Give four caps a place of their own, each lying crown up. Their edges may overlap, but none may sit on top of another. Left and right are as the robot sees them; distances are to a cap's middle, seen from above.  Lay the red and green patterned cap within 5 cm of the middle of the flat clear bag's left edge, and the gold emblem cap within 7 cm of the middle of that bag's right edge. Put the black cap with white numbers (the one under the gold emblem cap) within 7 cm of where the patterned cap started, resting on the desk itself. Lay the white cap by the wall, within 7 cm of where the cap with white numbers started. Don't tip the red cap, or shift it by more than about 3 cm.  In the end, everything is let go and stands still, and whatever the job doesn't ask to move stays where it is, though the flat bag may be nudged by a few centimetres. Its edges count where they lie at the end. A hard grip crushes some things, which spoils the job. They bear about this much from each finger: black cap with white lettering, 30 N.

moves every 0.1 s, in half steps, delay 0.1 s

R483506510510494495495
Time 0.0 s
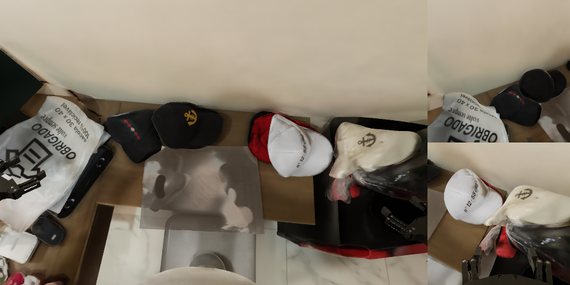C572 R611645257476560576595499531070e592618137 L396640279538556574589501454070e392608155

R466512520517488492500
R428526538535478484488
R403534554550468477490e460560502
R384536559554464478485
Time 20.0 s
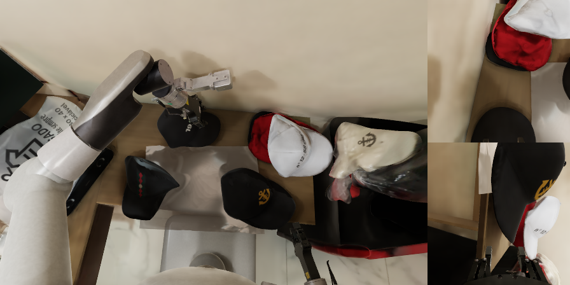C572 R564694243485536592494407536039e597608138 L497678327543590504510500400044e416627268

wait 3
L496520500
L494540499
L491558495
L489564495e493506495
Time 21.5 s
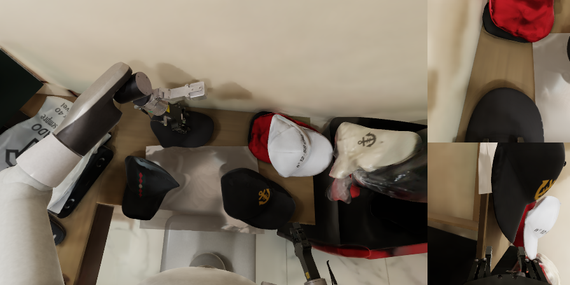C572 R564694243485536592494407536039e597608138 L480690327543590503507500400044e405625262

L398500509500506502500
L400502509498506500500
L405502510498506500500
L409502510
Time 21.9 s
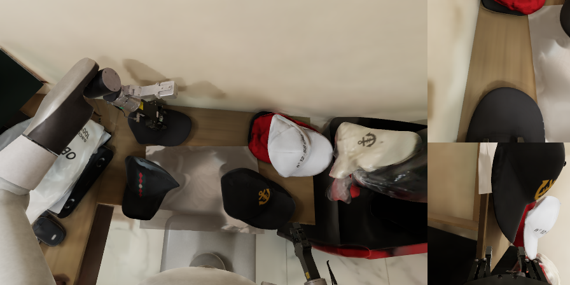C572 R564694243485536592494407536039e597608138 L460690329543590500501500400044e397621259

L416502507500502502500e477472490
L422502506500504502500e481470494
L435500509
L450500507
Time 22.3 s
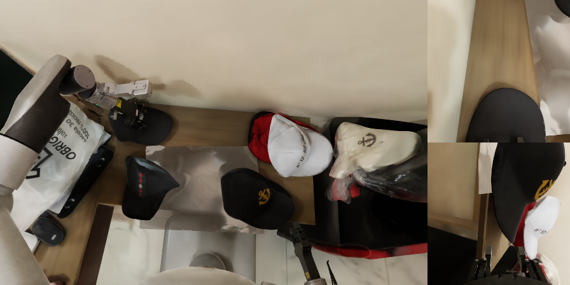C572 R564694243485536592494407536039e597608138 L444690331542591499498500400044e393617257

L476500503
L490500501
hold
hold
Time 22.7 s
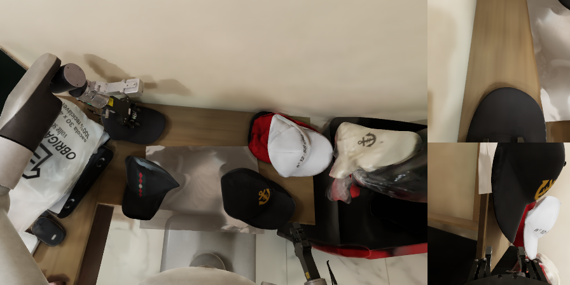C572 R564694243485536592494407536039e597608138 L440690332542591500498500400044e392616257

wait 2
R514488503502508502506 L508470499
R528476503507516505506 L516440498
R549456509511526509516 L492414485501494494500
R562446514513532511513 L465402470503490488500
R549454543511530509511 L421410452502484484500e427454417
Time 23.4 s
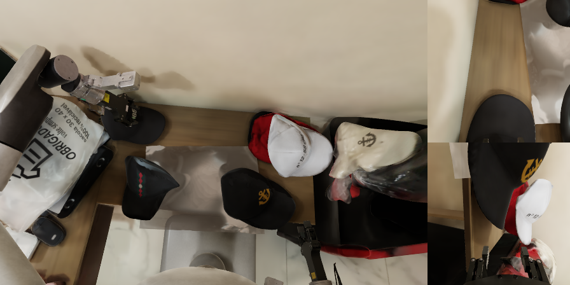C572 R571688245496531595504405531052e593607135 L440678329545589499500499400044e388612253

R533470569507524505505e465550488 L403420442502482482500
R513478601506516501500e479592506 L408444449503482488500
R504486618506514499500 L432456461503488492500
R497498607508506501500 L468476479502494496500
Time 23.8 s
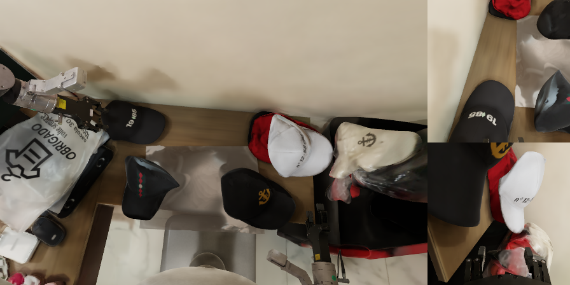C572 R577684256509529595510405528060e588614134 L425664319554584506511500401044e377604238

R499506587506502501500 L487492493
R507520564
R505518552
R503512530
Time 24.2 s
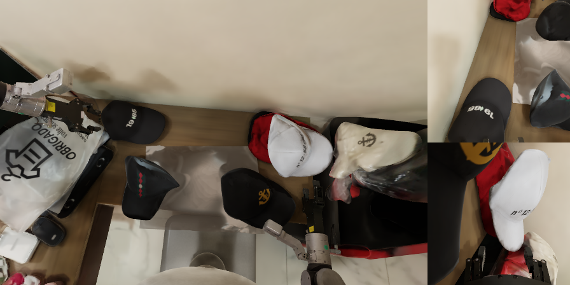C572 R578687274512527596512404526060e589633142 L421661317555583507513500401044e374602234

R499502512
hold
hold
hold
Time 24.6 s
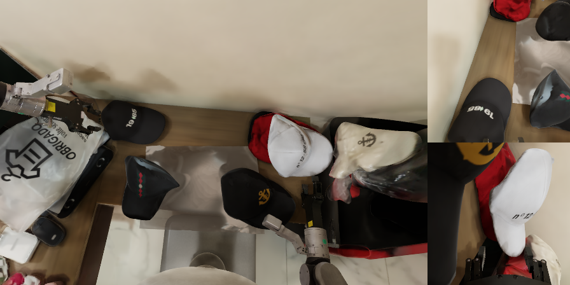C572 R578688277512526596512404525060e589636145 L421661317555583508513500401044e374602233

R502498518
R502496534
R503494546
R505496550
R504488542504500500496
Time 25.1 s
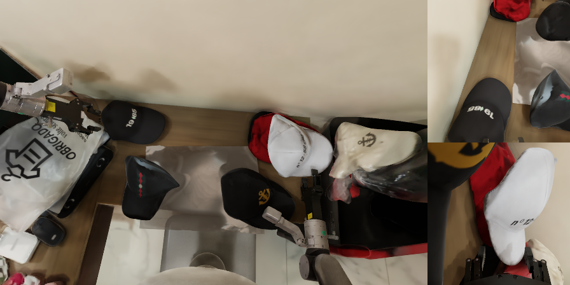C572 R578688283512527596512404526060e590640148 L421661317555583508513500401044e374602233

R504480534508498499500
R500468516514494497485
R498456504519492494487
R498456500525490491479
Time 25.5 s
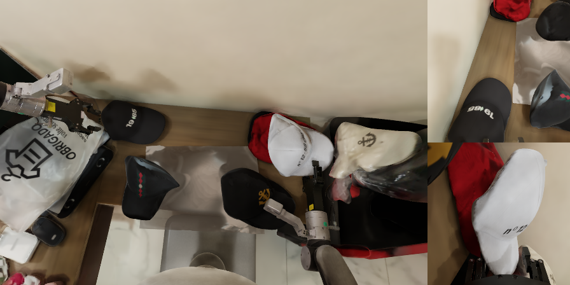C572 R578683289510520598510402519049e591643152 L421661317555583508513500401044e374602233

R496460502527486489486
R499466506533484488480
R499464510539482488487
R499472512535486490485
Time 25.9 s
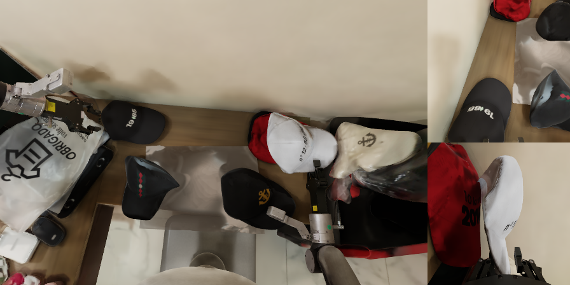C572 R577675289501500600503400500029e592643152 L421661317555583508513500401044e374602233

R497476512531486493491
R499488508518492496481
R503496506504498500485
R498496500502500500493
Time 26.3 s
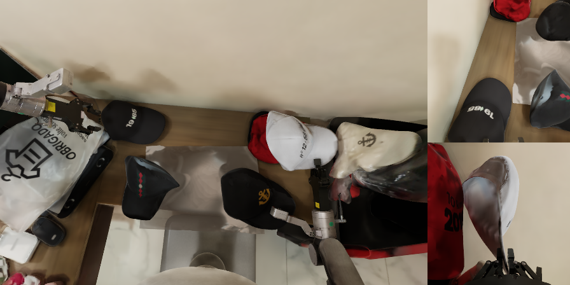C572 R577670291492480598498402480006e593647157 L421661317555583508513500401044e374602233

R498496500
hold
hold
R500480502498500502497
R500462504
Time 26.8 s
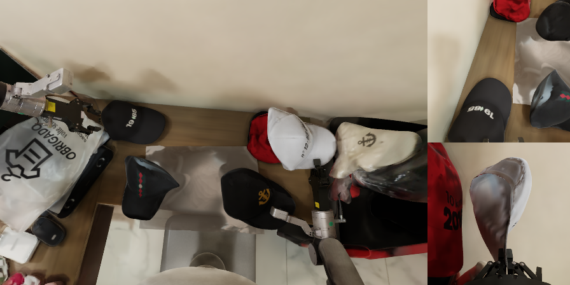C572 R577670291492480598499402479004e593646156 L421661317555583508513500401044e374602233

R500450504490504505497
R502450502481506508497
R498466496488502505497
R498488496
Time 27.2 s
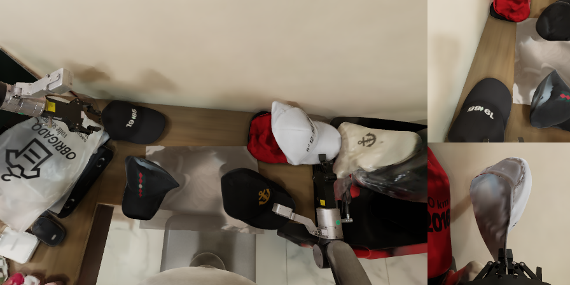C572 R577662293495487599502401487004e595642154 L421661317555583508513500401044e374602233

hold
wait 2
R477496506494498497497
R451492515489496495497
R404482528483492494497
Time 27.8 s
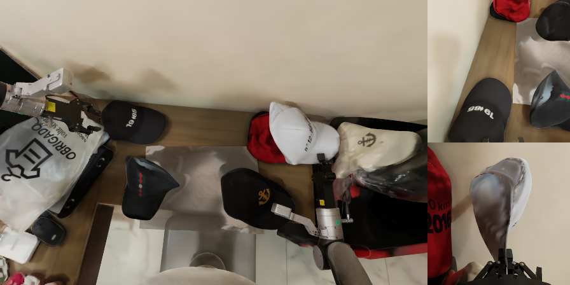C572 R576661293495490599501400491004e595641153 L421661317555583508513500401044e374602233

R375480539477490492497
R368476542481488496497
R378482541488490497497
R378492541488490499497
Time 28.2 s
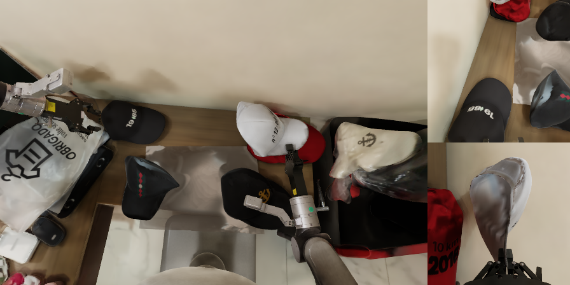C572 R551660300489509599495400508004e595649164 L421661317555583508513500401044e374602233

R372494542488490501497
R376498543490492505497
R380504543489494509497
R378520541486498518497
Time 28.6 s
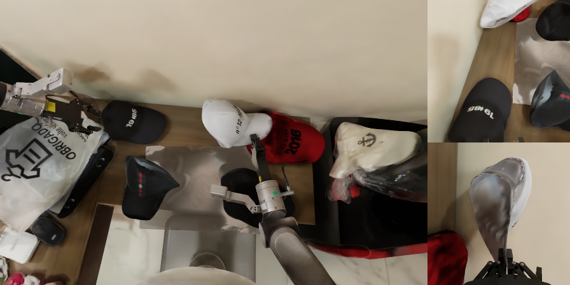C572 R527663307483519597495402519004e584663180 L421661317555583508513500401044e374602233

R374528543483502528497
R395538533485504528497
R420540525488504523497
R453548511493504513497
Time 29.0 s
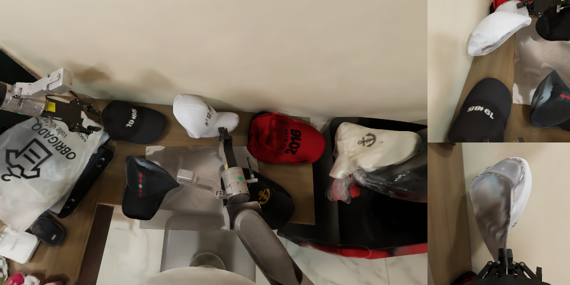C572 R506670315481527594511405530004e566671190 L421661317555583508513500401044e374602233

R472548503
R485540490496500498514e513500507
R490530479491498495507e525498509
R494522481491494489516
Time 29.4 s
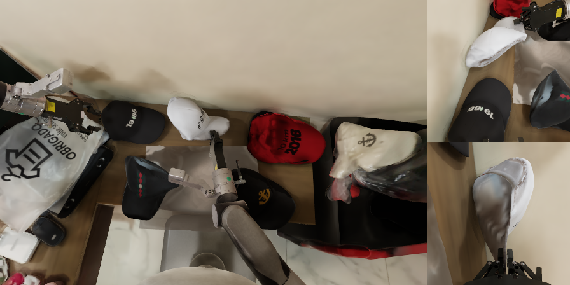C572 R501679314482530593514407533009e562671191 L421661317555583508513500401044e374602233

R496524480487494487510
R498528484484494486520
R495530488484494484514
R495540494482494482520
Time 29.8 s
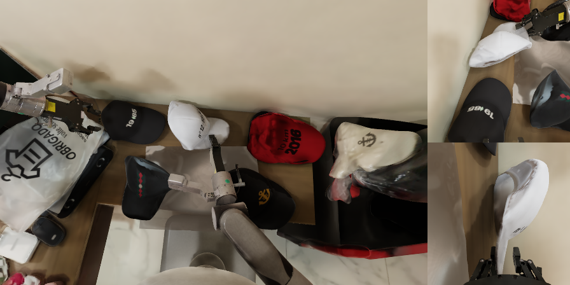C572 R500685310482542589504410543029e565671194 L421661317555583508513500401044e374602233

R494546497478492480513
R493538511482492484513e503498550
R490524523489494489507
R496512517495496492500
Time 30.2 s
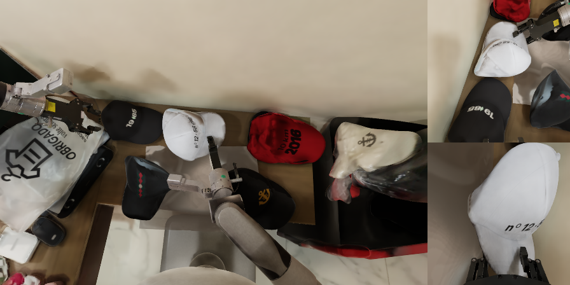C572 R500694310484556581491417555048e565671200 L421661317555583508513500401044e374602233

R495500507
R496498500
hold
hold
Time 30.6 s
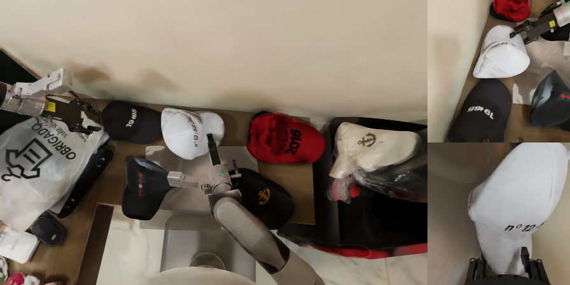C572 R500695312484558580488418556050e565671204 L421661317555583508513500401044e374602233

R501500486490500499500
R503498474479500496500
R503488472476500497506
R503486470476500497506
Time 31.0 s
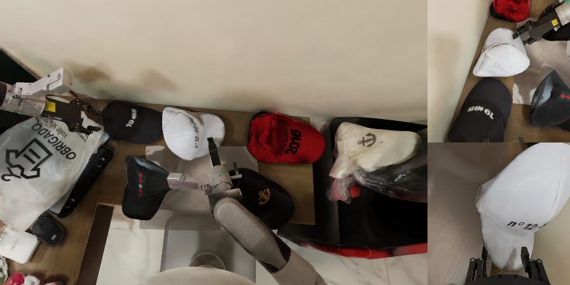C572 R500696308485566573486425565051e566671205 L421661317555583508513500401044e374602233

R510450481496494502500
R515414494517488510500e552492493
R533394511532486521500e573488470
R547384523539486528500
